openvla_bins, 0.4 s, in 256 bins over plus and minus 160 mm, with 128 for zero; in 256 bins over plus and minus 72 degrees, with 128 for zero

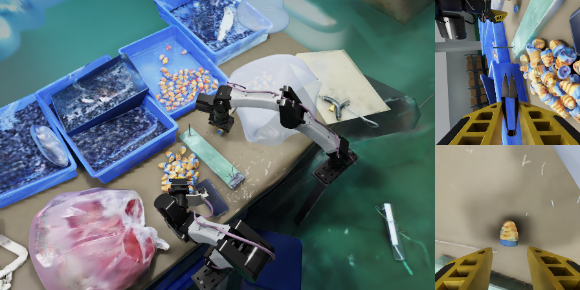R 16 -78 1389, 0 35 94, 89 43 -16, 37. L -130 132 1153, 0 -64 77, 4 77 64, 16. Camera 1188, 0 -53 -85

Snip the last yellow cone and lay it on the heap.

129 138 145 128 128 127 99 128 128 128 128 128 128 44
